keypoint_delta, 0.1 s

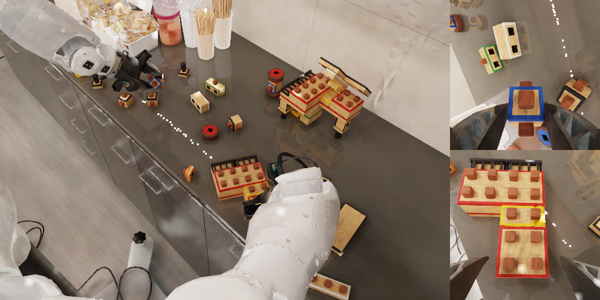R 97 727 425, -12 87 49, 97 -1 25, 74. L -208 705 830, 53 73 43, -71 66 -25, 31. Camera 807, 0 78 63, 100 0 0

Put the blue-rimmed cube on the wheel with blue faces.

R500500500496500499504500501 L496500522515479518474521497
